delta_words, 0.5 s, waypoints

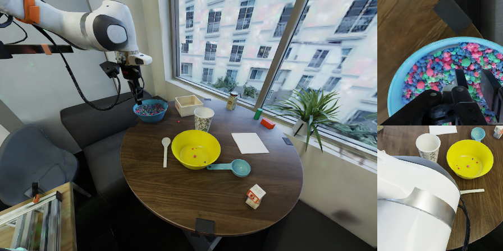R -231 288 556, 1 100 0, -60 1 80, 21. Camera 397, 2 61 79, 100 -4 0

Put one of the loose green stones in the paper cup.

R right 2 down 62 away 5 tipleft 1 close 1
